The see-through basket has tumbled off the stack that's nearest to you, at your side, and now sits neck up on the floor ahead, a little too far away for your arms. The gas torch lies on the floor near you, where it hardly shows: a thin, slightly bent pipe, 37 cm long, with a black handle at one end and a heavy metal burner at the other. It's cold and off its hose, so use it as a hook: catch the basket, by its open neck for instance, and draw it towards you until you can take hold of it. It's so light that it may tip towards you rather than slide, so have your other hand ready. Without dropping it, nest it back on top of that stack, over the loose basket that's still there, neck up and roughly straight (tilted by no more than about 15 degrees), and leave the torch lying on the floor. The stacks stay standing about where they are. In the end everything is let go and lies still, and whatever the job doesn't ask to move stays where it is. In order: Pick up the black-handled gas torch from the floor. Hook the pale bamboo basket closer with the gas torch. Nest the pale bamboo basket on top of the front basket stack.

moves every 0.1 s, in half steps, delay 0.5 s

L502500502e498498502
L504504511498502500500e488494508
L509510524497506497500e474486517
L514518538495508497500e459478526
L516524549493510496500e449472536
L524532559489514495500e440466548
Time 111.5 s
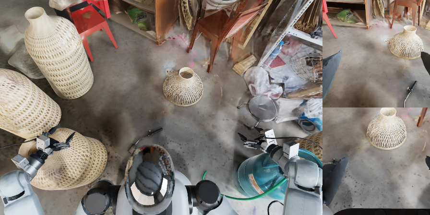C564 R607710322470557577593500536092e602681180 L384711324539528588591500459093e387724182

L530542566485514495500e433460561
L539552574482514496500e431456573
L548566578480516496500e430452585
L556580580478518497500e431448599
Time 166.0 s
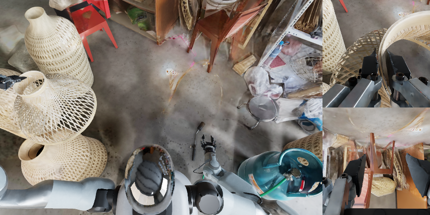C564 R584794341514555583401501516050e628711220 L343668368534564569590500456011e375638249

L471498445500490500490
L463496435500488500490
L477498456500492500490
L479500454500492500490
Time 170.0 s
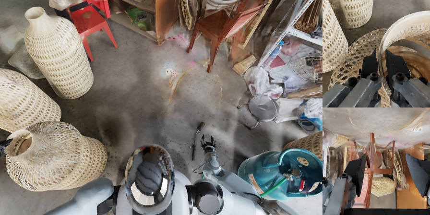C564 R584794341514555583401501516050e628711220 L312718310508564576600499491011e380649204

hold
hold
hold
hold
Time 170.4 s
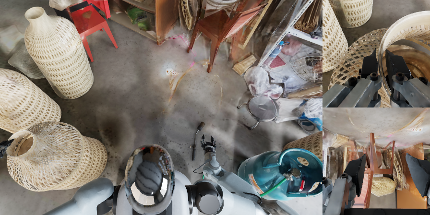C564 R584794341514555583401501516050e628711220 L312720310508564576600499490011e380650204

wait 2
L498510500
L498520500
L502524500
L504520501
L502514502
L500512502
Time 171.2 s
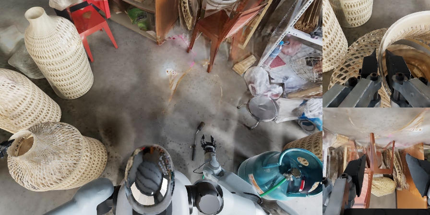C564 R584794341514555583401501516050e628711220 L312721310508564576600499491011e379650203

L500512502
L500512500
L502512500
L502508500
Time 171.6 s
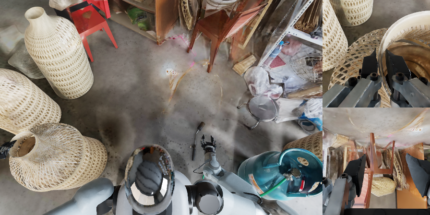C564 R584794341514555583401501516050e628711220 L312725310508564576600499491011e379651204

L502504502
hold
hold
hold
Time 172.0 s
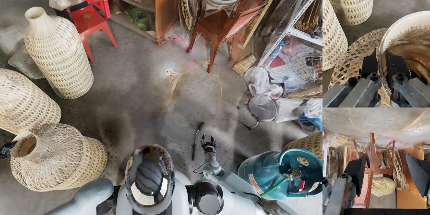C564 R584794341514555583401501516050e628711220 L312727310508564576600499491011e378651204

hold
L500500500500498500527
L500500500500498500527
L502500500500500500523
L502500500500500500509
hold
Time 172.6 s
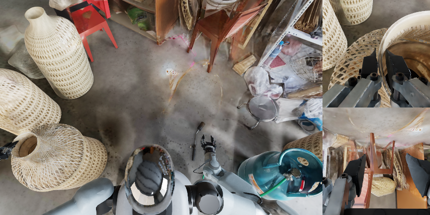C564 R584794341514555583401501516050e628711220 L312728310508564576600499491011e378652204

hold
hold
hold
hold
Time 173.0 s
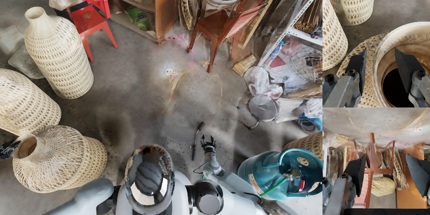C564 R584794341514555583401501516050e628711220 L312728310507564577600499491036e378651203

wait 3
L499460494
L499420487
L492394482
L492400480
L493402478
L493400476e526462512
L493438484e516474512
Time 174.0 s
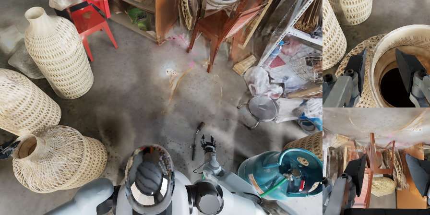C564 R584794341514555583401501516050e628711220 L313723309508564576600498491036e379650203

L493480494
L500504500
L500504500
hold
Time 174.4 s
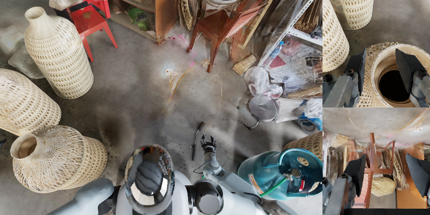C564 R584794341514555583401501516050e628711220 L313700304508564577600498491036e385644203

hold
hold
hold
hold
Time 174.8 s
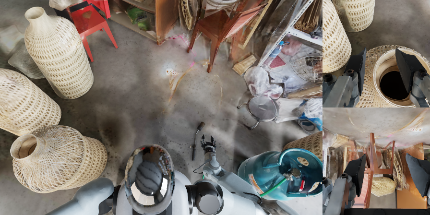C564 R584794341514555583401501516050e628711220 L312697304507564577600499491036e386642204

hold
hold
hold
hold
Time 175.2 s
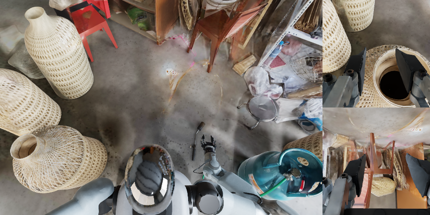C564 R584794341514555583401501516050e628711220 L312697304507564577600499491036e386642204

hold
hold
hold
hold
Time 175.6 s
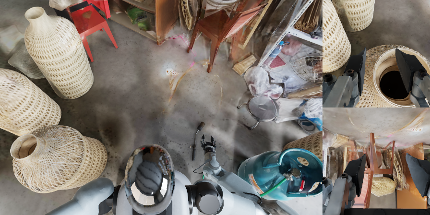C564 R584794341514555583401501516050e628711220 L312698304507564577600499491036e386642204

hold
hold
hold
hold
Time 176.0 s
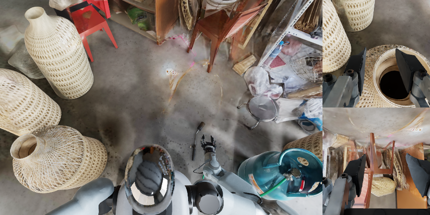C564 R584794341514555583401501516050e628711220 L312698304507564577600499491036e386642204

done
